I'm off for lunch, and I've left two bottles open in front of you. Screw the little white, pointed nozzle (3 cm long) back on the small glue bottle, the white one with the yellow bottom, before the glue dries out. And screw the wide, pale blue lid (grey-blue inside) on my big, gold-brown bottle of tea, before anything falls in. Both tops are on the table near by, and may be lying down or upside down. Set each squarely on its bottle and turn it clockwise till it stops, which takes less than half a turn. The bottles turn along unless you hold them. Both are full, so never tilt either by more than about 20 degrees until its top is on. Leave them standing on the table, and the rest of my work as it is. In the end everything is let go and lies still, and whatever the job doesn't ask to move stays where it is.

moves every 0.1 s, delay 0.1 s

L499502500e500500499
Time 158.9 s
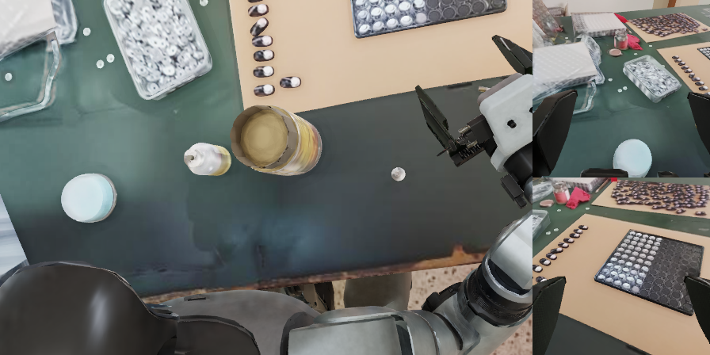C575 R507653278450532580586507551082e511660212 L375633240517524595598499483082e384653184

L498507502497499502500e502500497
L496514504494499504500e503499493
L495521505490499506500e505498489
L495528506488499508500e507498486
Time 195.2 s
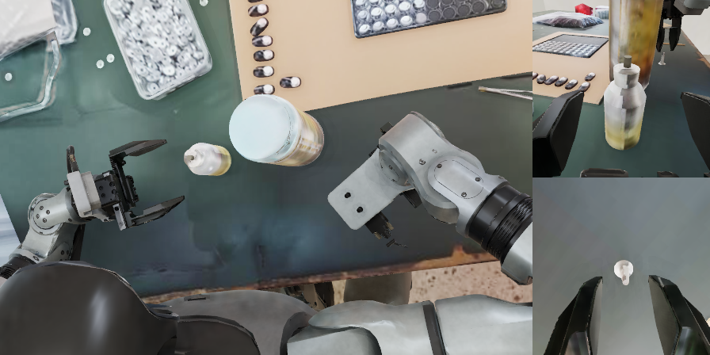C575 R494683252486598490441500581030e530621228 L423671254595503532533499405072e372641207

R503512503
R503510503
R502508502
R502508501
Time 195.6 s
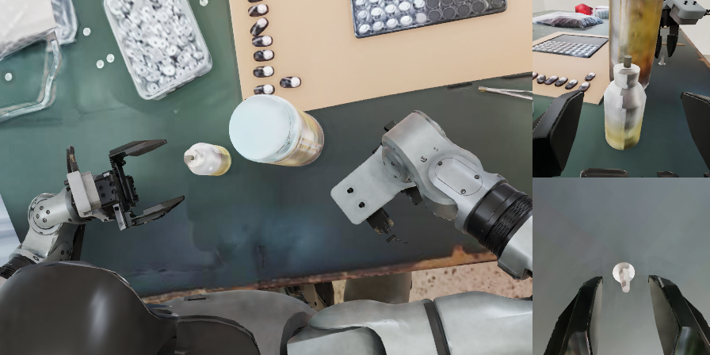C575 R494687252486599490443501582030e530625228 L423671254595503532533499405072e372641207

R501508501
R501505501501500499490
R501503501501500499490
R501501501501500500494
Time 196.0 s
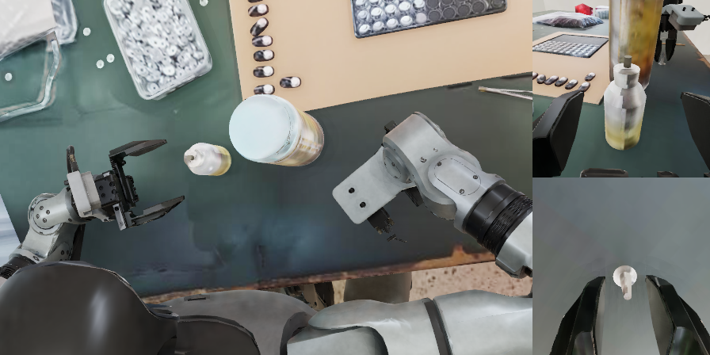C575 R495689252487599490443501582024e530627228 L423671254595503532533499405072e372641207

hold
hold
hold
hold
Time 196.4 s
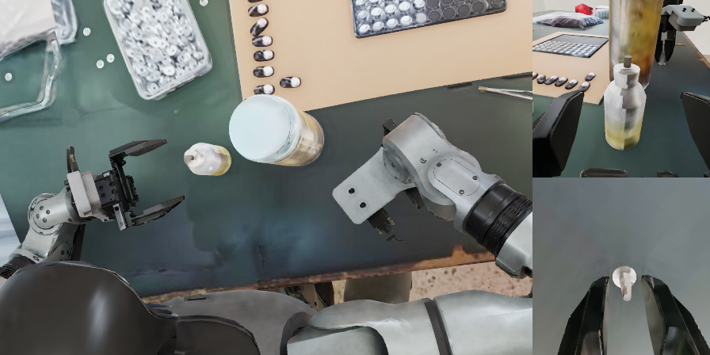C575 R495690252486599490443500582021e530627228 L423671254595503532533499405072e372641207

hold
R501499501500500499479
R500500501500500499479
R500500501500500500492
R500500500500500500493
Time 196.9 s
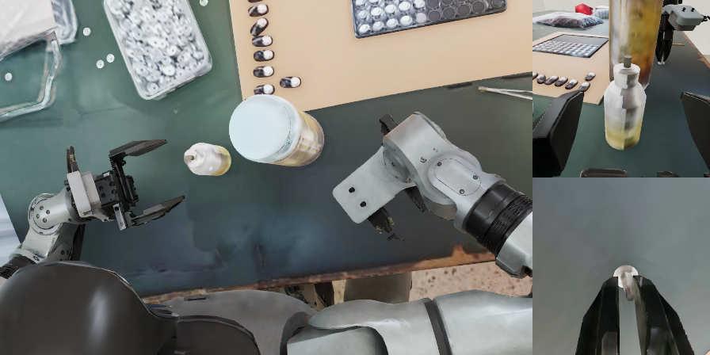C575 R495689253487599491443500582008e530627228 L423671254595503532533499405072e372641207

R500500499500500500493
R500500499500500500493
R496489498500495503493
R492478498500491507493
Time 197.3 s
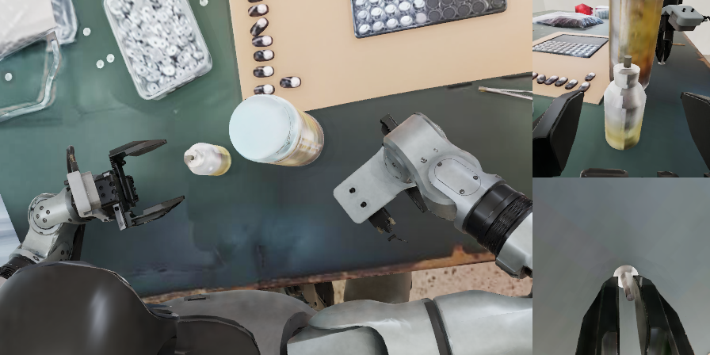C575 R495689253487599491442500582008e530626228 L423671254595503532533499405072e372641207

R486475496499486512493
R481478496499484516493
R480479496499483518493
R481477495499484518493
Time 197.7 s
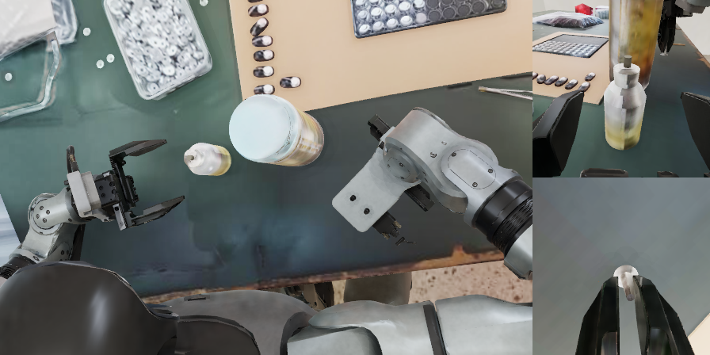C575 R491682252476596488431492572008e530621228 L423671254595503532533499405072e372641207

R481474494498484518493
R480471494497485519493
R479467493496486520493
R478464492495486520493
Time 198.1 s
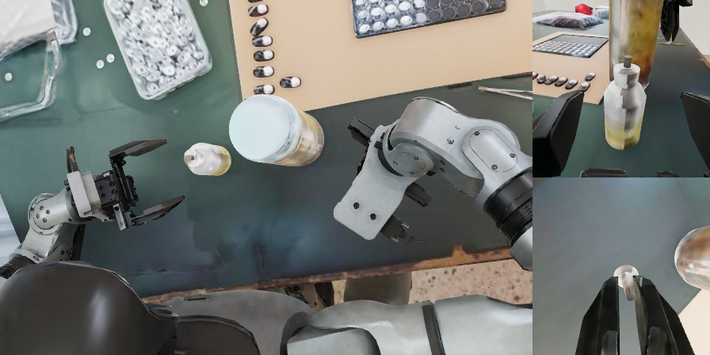C575 R485674251459589480422477558008e530620229 L423671254595503532533499405072e372641207

R475458491493487520493
R473454490492487520493
R469449488489489518493
R466446487487490517493
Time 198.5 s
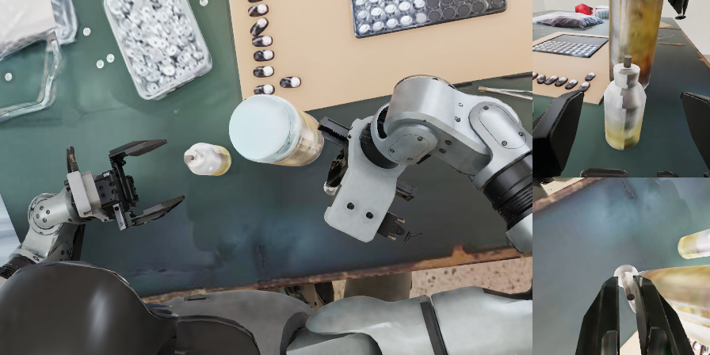C575 R477660249445577467420462547008e529621232 L423671254595503532533499405072e372641207

R461452492486494512493
R460460496486496508493
R460475502490499500493e478500534
R462486505493500495493e474495535
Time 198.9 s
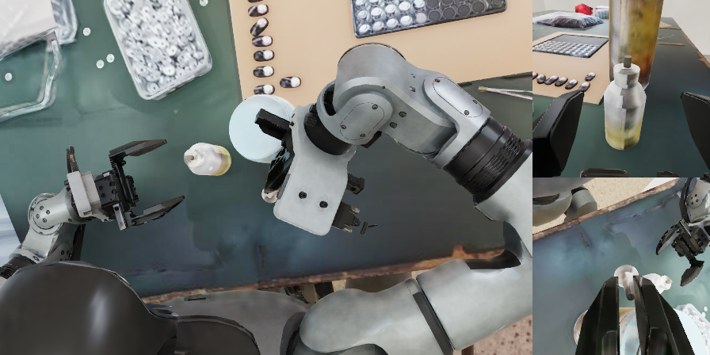C575 R463644248438564454422455543008e524623241 L423671254595503532533499405072e372641207

R469495506495501493493
R468504507498501489493
R466509510503502486493
R470508509505501487493
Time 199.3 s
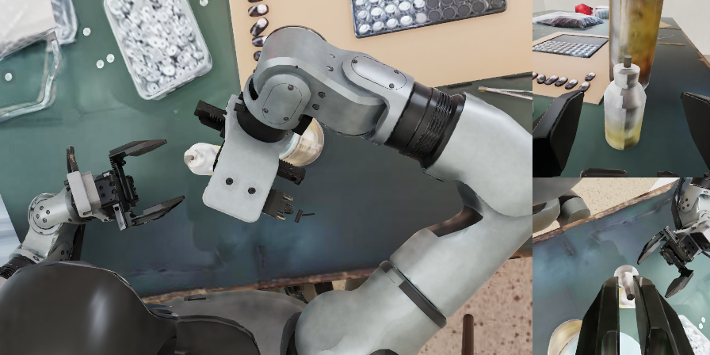C575 R451642250445568451417463542008e514622252 L423671254595503532533499405072e372641207

R474513508508501486493
R474517508512500485493e465480517
R473521508515497484493e461478515
R477524509516496484493
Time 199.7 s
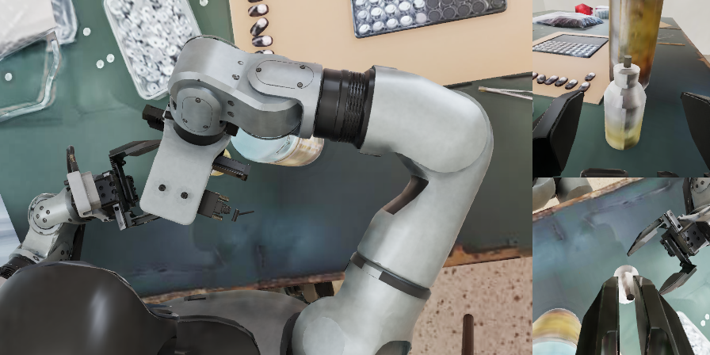C575 R440645252459581459411473536008e501618260 L423671254595503532533499405072e372641207

R482526510516494486493
R486522512517493488493
R491515510512495492493
R494511510510494493493e481486500
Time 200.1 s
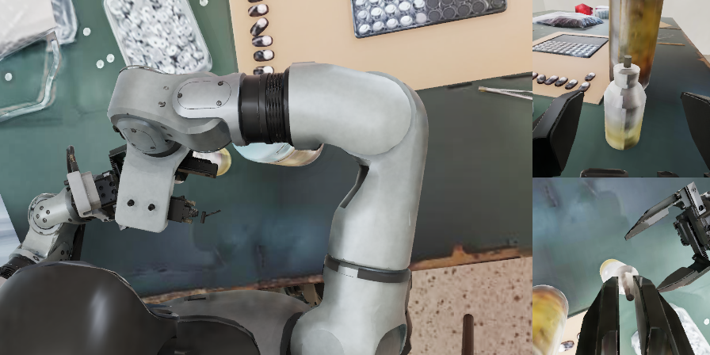C575 R434653254475593472405482524008e489614263 L423671254595503532533499405072e372641207

R495509509509493493493e482484498
R495509507508491493493
R496508504504494494493
R498506506504495494493
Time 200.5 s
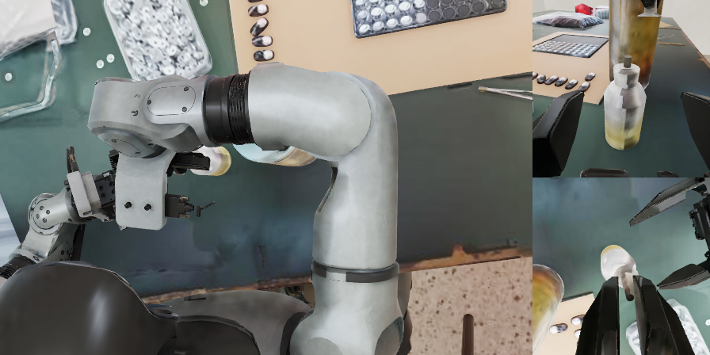C575 R433657256485597479402488514008e483611263 L423671254595503532533499405072e372641207

R499504506504494494493e485489497
R499504506504493493493e484487496
R499504505503494493493
R499506503502495494493
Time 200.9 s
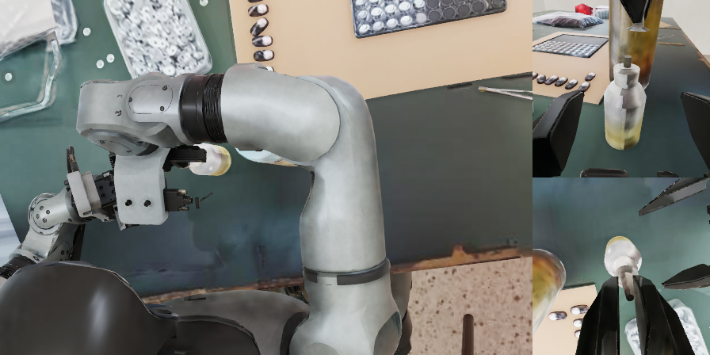C575 R432659258495598482400496507008e479609262 L423671254595503532533499405072e372641207

R499502504502497496493
R498498503502498498493e494493497
R498497503e496492498
R498497501
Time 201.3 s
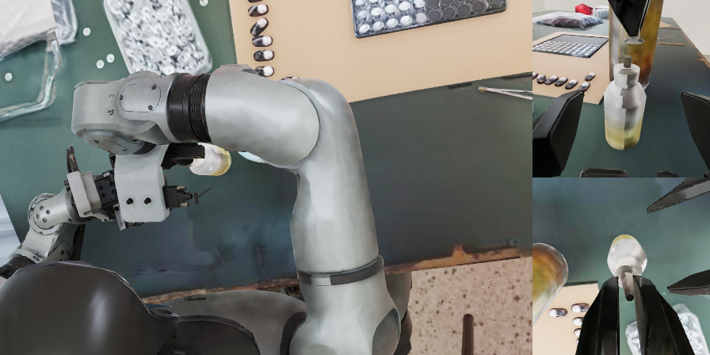C575 R433661259500599483400501503008e476609262 L423671254595503532533499405072e372641207

R498498500
R497497500
R497497500
R497496500
R497496500
R497496500
R497497500
R497497500
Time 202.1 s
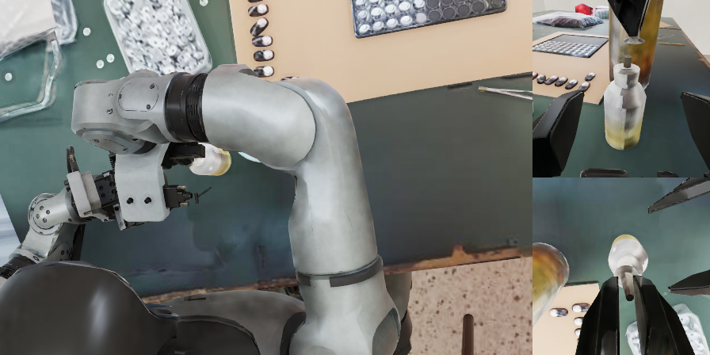C575 R433661259500598483400501503008e476608261 L423671254595503532533499405072e372641207

R498498501
R498498501
R498498501
R498498500
R499498500
R499498500
hold
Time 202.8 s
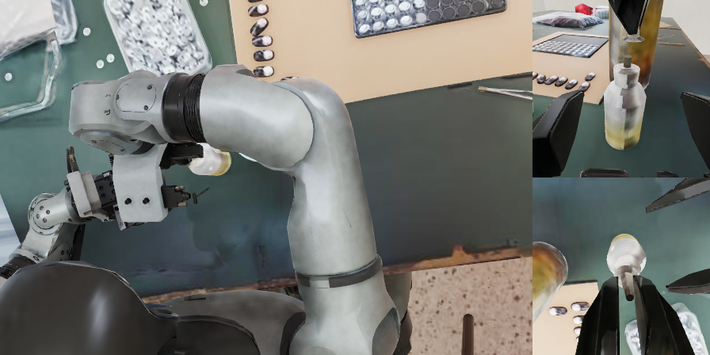C575 R432661259500599483400501503008e475608261 L423671254595503532533499405072e372641207

R498501502 L501502501
R497504504 L502504501
R497505505 L502504502
R499505504 L502505502
R499504502e497492498 L502506502
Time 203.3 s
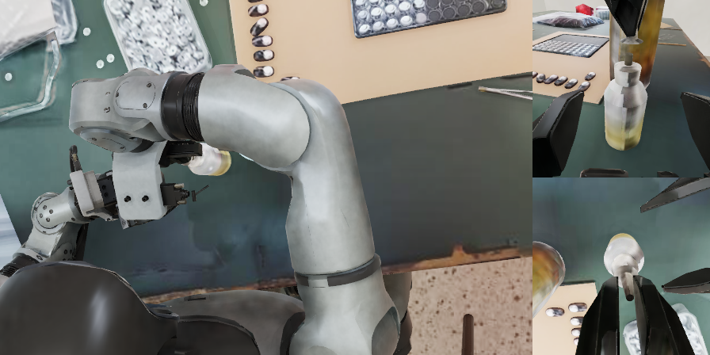C575 R432662260500598483400501503008e475608261 L424672255594502533533499406072e373642207

R500503501e497490497 L502505501
R501503500 L502504502
R500503500 L502504502
L502505502
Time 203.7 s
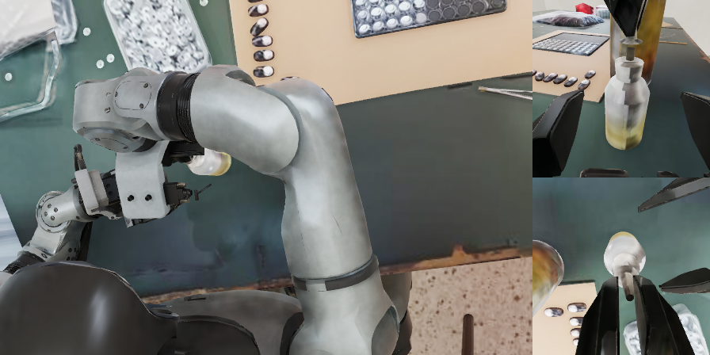C575 R432663260500599483400501502008e474606261 L425674255594502533533499406072e374644208

L502505501
R499501500 L502504501
Re498493498 L502504502
R500501501e497492497 L502504502
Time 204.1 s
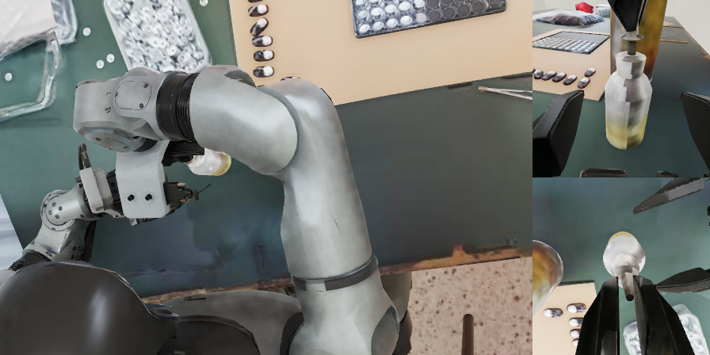C575 R432663260500599483400501502008e474606261 L425675256594502533533499406072e374645208

L502504501
R501502500 L502504501
R500501500 L502504501
R499501500 L502504501
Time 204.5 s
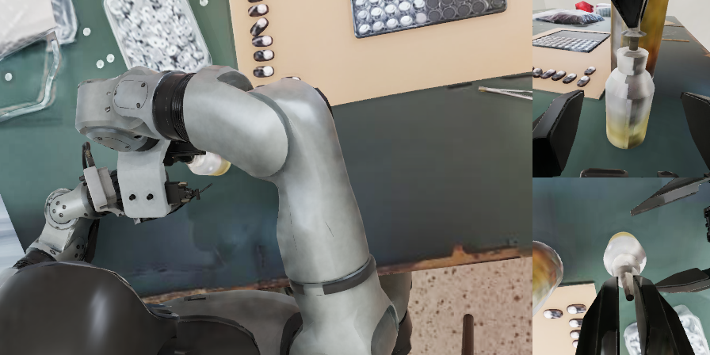C575 R432664260500599483400501503008e473605260 L426677256594502533533499406072e375646209

R499502500 L502504501
R500503500 L502504502
R500503501 L502504502
R500503502 L502503501
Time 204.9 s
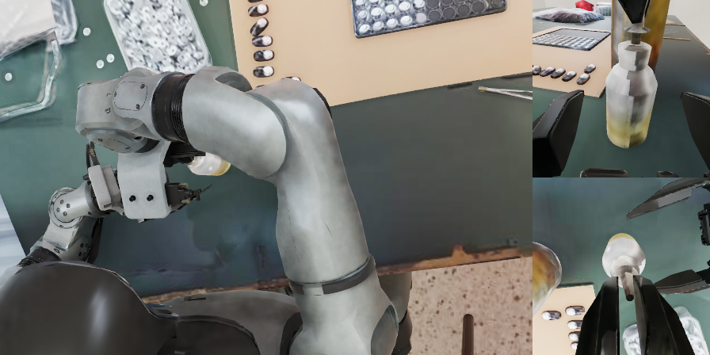C575 R432664260500599483400500502008e473605260 L427678257594503533533499406072e375647209

R500502502
R500501502
hold
hold
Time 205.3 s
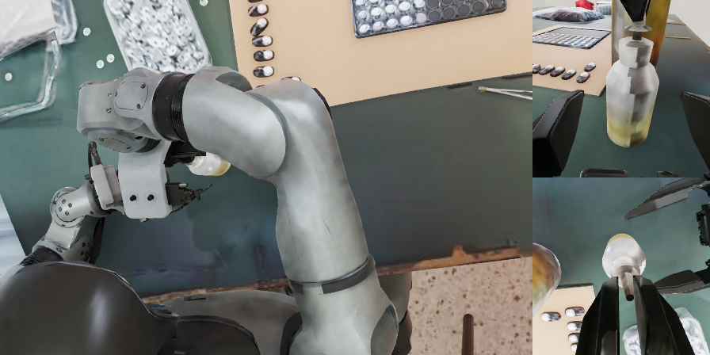C575 R431665260500598483400500503008e472605260 L427679257594503533533499406072e376648209

hold
hold
hold
R500502501 L502500501
R500503501 L504500502
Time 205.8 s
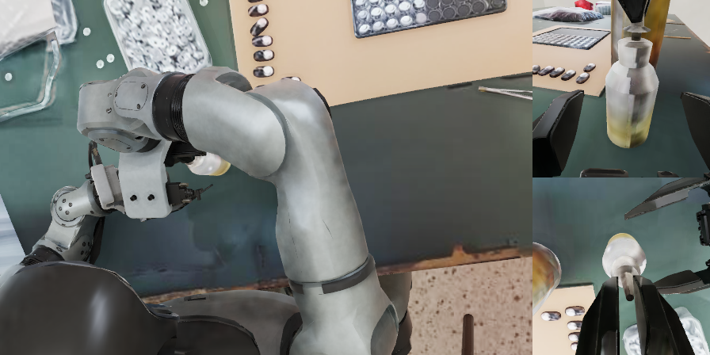C575 R432665260500599483400501502008e472605260 L427678257594503533533499405072e376648210

R500503501 L506501502
R501502500 L506501501
R500502500 L506500501
L505500501
